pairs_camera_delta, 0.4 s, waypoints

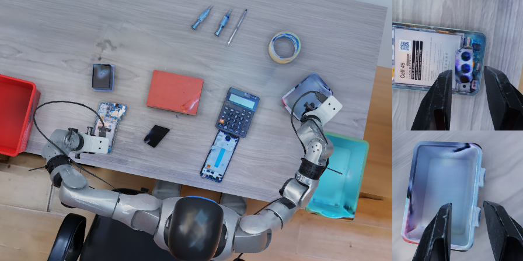R 361 -67 1409, 31 -43 85, 72 68 9, 27. L -310 45 1455, 34 11 93, -13 99 -7, 25. Camera 1498, 0 -5 -100

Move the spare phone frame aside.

R: position x=-52 y=+24 z=-3 rotation rx=-4.9 ry=-2.3 rz=-35.7 grip=+42 | L: position x=+0 y=-3 z=-3 rotation rx=+0.4 ry=-0.1 rz=+0.0
